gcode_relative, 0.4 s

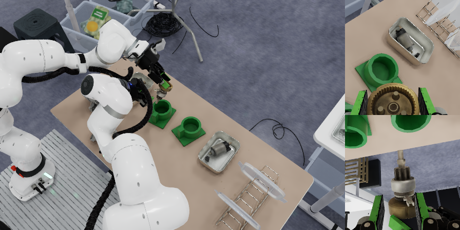R 491 97 281, 66 -12 -74, 22 97 5, 40. L 599 82 276, 16 -75 -64, -74 -52 43, 62. Camera -37 -475 1303, 42 35 -83, 64 -77 0

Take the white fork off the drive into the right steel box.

T1 G91 G1 X12.7 Y-4.0 Z6.9 A-1.6 B-2.4 C2.1 S39.6
T2 G91 G1 X-1.3 Y-4.0 Z-4.4 A0.3 B0.1 C0.3 S21.8
